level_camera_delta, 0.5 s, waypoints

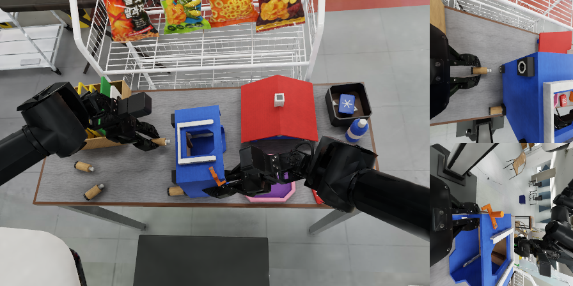R -111 755 182, -88 47 -6, -7 0 100, 6. L -270 802 336, 36 93 2, 4 1 -100, 21. Camera 839, -11 92 37, 99 12 0

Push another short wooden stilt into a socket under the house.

R500500500500499500494 L527511505500496499479
